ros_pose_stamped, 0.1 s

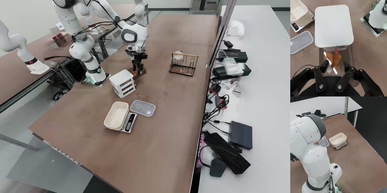R 411 82 121, -17 -25 -96, -83 55 0, 55. Camera 880 -602 744, -34 56 -76, 91 41 -10
pose: {position: {x: 0.4111, y: 0.0819, z: 0.1206}, orientation: {x: 0.469, y: -0.870, z: 0.070, w: 0.133}}
gripper: {position: 0.0551}

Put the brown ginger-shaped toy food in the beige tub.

pose: {position: {x: 0.4136, y: 0.0830, z: 0.1228}, orientation: {x: 0.470, y: -0.870, z: 0.071, w: 0.133}}
gripper: {position: 0.0555}
